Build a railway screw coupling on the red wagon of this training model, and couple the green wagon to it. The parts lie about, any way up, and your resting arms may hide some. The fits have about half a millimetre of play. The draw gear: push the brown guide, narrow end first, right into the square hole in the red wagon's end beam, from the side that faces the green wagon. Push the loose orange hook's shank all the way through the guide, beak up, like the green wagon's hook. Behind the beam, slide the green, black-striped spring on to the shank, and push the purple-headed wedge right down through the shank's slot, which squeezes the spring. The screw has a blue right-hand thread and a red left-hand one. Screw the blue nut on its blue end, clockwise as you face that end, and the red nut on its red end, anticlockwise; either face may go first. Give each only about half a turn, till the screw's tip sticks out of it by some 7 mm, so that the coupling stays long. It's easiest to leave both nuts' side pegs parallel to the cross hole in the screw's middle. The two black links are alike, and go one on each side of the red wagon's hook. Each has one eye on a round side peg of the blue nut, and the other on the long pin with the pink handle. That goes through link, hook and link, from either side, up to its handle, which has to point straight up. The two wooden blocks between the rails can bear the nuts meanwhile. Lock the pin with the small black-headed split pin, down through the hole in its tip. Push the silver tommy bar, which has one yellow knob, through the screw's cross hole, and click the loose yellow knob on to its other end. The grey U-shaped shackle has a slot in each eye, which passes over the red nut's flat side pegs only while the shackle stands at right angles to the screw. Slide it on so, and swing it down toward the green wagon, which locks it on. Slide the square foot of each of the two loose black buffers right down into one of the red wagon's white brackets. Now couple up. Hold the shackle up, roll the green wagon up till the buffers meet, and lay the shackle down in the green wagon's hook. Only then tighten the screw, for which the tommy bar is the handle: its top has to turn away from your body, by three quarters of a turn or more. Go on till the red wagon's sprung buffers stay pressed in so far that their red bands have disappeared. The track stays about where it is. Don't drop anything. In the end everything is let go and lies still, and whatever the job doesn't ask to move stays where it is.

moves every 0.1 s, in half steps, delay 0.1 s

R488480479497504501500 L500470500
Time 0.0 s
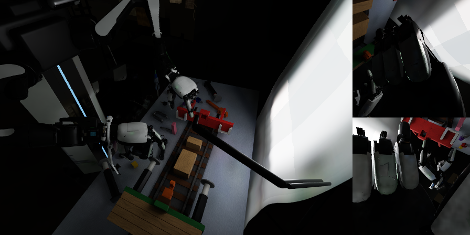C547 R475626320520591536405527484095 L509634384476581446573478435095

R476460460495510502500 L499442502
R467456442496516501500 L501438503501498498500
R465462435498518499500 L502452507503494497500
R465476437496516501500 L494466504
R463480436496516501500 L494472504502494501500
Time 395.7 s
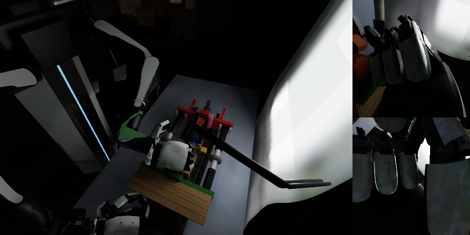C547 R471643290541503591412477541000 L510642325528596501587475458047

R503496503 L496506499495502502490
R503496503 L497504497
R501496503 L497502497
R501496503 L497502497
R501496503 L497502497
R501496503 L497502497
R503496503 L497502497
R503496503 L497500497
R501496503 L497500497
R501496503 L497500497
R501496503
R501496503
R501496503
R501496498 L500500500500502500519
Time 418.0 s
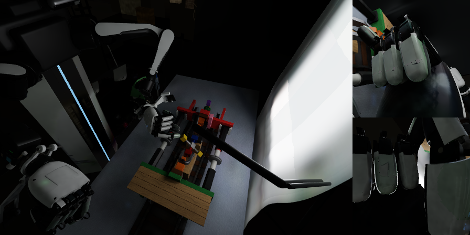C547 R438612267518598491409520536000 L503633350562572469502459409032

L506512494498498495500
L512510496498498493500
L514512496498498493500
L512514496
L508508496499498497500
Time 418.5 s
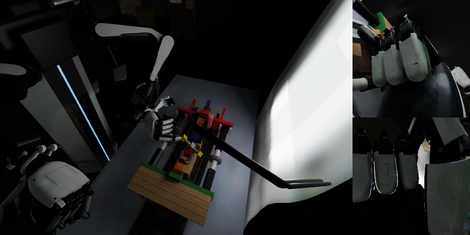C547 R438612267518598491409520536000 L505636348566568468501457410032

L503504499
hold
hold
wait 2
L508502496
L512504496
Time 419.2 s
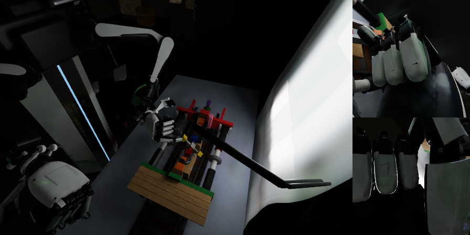C547 R438612267518598491409520536000 L505637348567567469501457410032

L516506495
L516506495
L515504494
L515504494
L510502495
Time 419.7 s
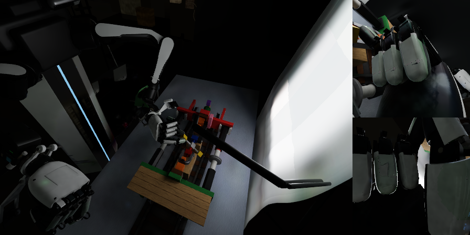C547 R438612267518598491409520536000 L509639348567567469502457410032

L505500498503500499467
L501500496503500499467
L501500498500500500481
L501498498497500501486
L501498498500500500486
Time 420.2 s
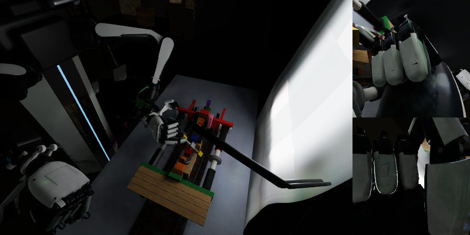C547 R438612267518598491409520536000 L510639347567567469501457410018

L501500498500500500486
hold
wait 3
L501496498501490511490
L500492494503478522490
L501488492501474528490
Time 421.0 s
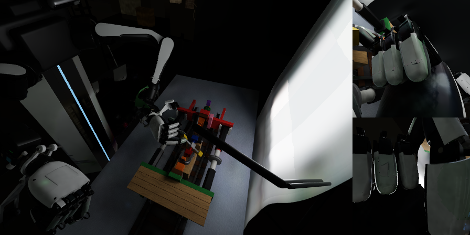C547 R438612267518598491409520536000 L510638346565572475510459409018

L499490489501474528490
L501490492499474527490
L505490493497474528490
L508490494497476528490
L510490497497476528490
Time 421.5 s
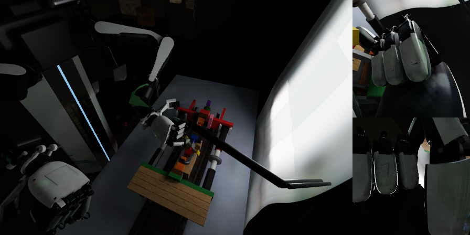C547 R438612267518598491409520536000 L512636345551585487537464415018

L511490498497476527490
L510492497499476527490
L510494495501474528490
L512494496502472526490
L512496496504472527490
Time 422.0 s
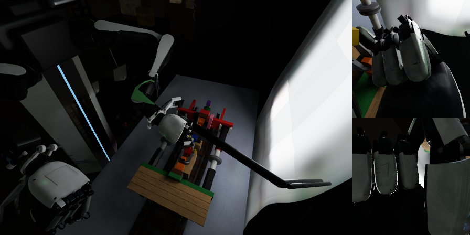C547 R438612267518598491409520536000 L514634344531595495562476426018

L513496494505474527490
L513496492509482529490
L515496493512488532490
L517498493514494534490
L520500492514496534490
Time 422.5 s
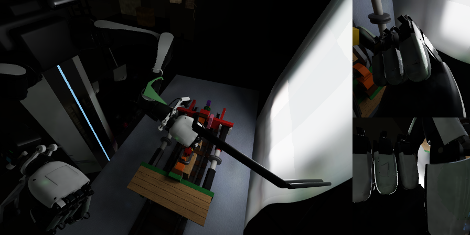C547 R438612267518598491409520536000 L518633342503600508576503435018

L520502492514496534490
L520502492514496534490
L519504494514496534490
L517506493514496534490
L517506493514496534490
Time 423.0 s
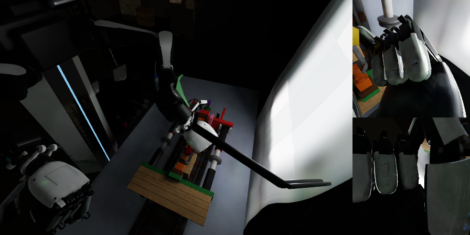C547 R438612267518598491409520536000 L522633340474594521570533437018

L517506493515498537490
L515508494511502536490
L512508496505506534490
L511510498502512532490
L509510499500512532490
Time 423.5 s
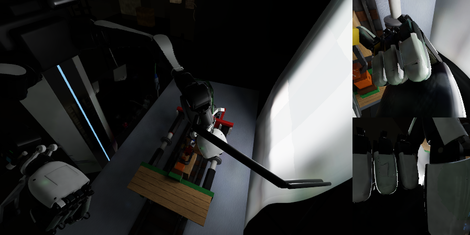C547 R438612267518598491409520536000 L525635339453582531553555435018

L504506499500504519523
L499504502502496507523
L499504502502500501517
L498504499502500501511
L497502501502500501508
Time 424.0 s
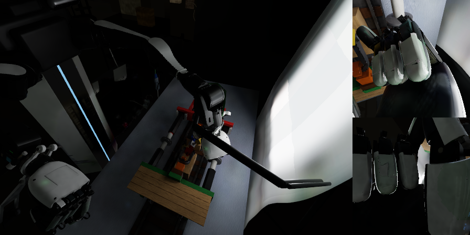C547 R438612267518598491409520536000 L526635339445577533544560433030

L499502502500500500506
L499502502500502500505
hold
hold
hold
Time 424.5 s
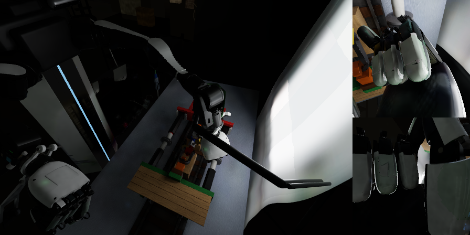C547 R438612267518598491409520536000 L526635339445577533544560433031

hold
L490496499
L482490496
L485490495
L487490494
L489490494
L487490495
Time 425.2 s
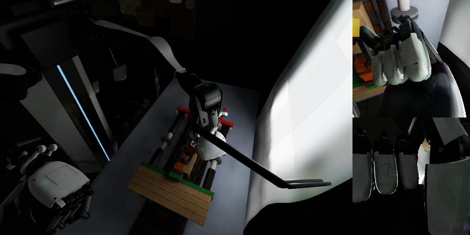C547 R438612267518598491409520536000 L522634338445576533544560434031

L487492495
L489490496
L489490496
L494494498
L498496499
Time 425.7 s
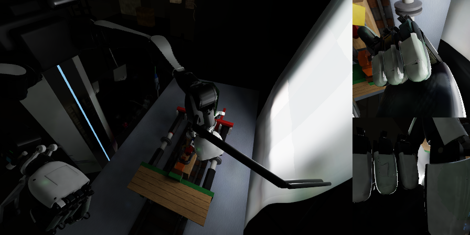C547 R438612267518598491409520536000 L519633337445576533543560433031

hold
hold
hold
hold
L510516476495494490476
L519536456490486480476
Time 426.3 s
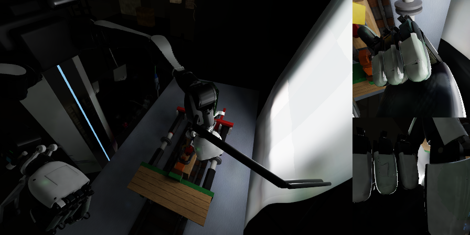C547 R438612267518598491409520536000 L520633337445577532545560434030

L516536459491490482484
L516522459489492483500
L527506452482484479500
L550492458478488473500
L560484468478494471500
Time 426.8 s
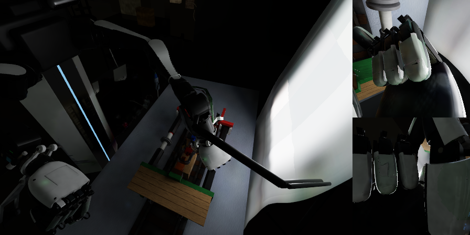C547 R438612267518598491409520536000 L528637326459590514565539435011

L540488482485498482500
L541482485485500482500
L552474478480498478500
L540480482485500482500
L540474482483502481500
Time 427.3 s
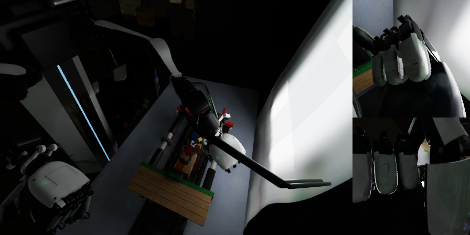C547 R438612267518598491409520536000 L540632320475597499571517432011

L547464474476506477500
L553454470473510474500
L550450473475510474500
L541446474475514474500
L533444471474518476500
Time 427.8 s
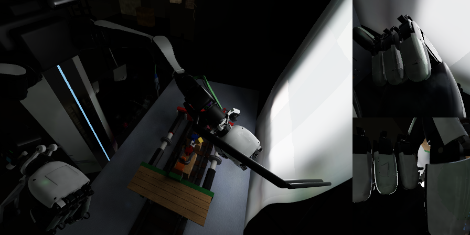C547 R438612267518598491409520536000 L549623314492598481568491427011

L522444474478524478500
L515444475480524478500
L502448477479528480500
L495452479483530481500
L482460485488534485500
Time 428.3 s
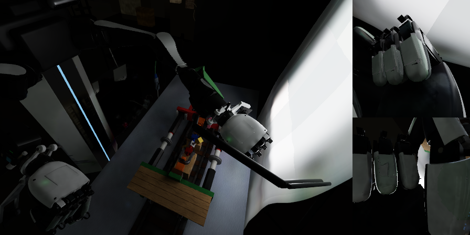C547 R438612267518598491409520536000 L552608306504592461545463419011

L473464486490534486500
L463476491495536490500
L457484496499538491500
L455496508506540487500
L449504512506538494500
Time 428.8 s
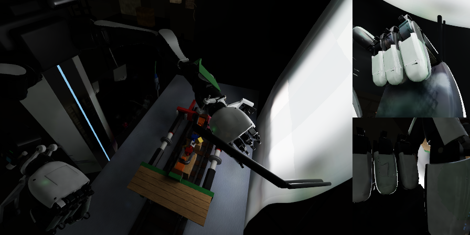C547 R438612267518598491409520536000 L544603303500590456518457411011

L447516520510536495500
L445524525515534499500
L448532535519534500500
L450536540522532499500
L471524528515518499500
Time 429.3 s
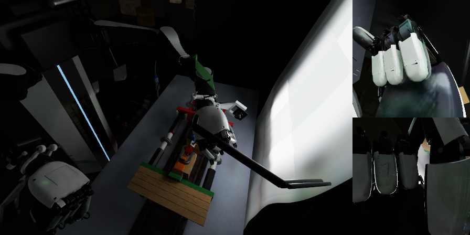C547 R438612267518598491409520536000 L529609310489595471486470406011

L474526531515516499500
L469534542521520501500
L474528538516516501500
L477528541518514502500
L476536551525516502500
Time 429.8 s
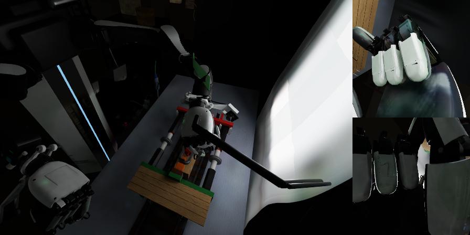C547 R438612267518598491409520536000 L523616318485598487474484405011

L481530544521514501500
L484528545521512501500
L483532555525512500500
L487528550522510499500
L491522545519508500500
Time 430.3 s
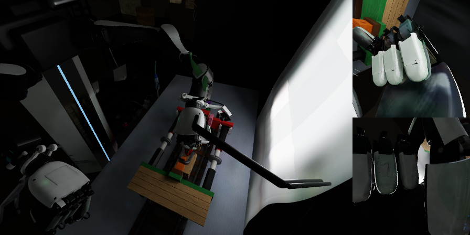C547 R438612267518598491409520536000 L518623331485598509464503407011

L491520544519506500500
L495518540517506500500
L495514532513504500500
L495512526510502501500
L497508516506502500500
